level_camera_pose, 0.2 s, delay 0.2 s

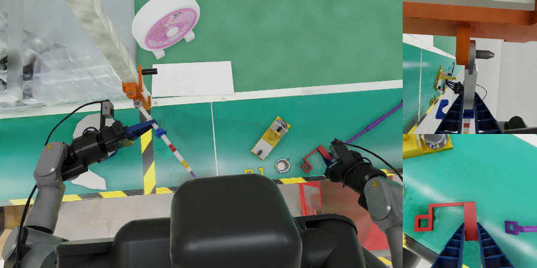R 423 1128 114, -23 87 44, 81 -8 58, 19. L -142 964 195, 91 1 42, -3 -100 9, 14. Camera 1147, 0 99 17, 100 0 0
R606782278477587544581492558019 L464741299591501542497400509014

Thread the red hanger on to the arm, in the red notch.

R605773279476587544581493558000 L464741299591501542497400509000
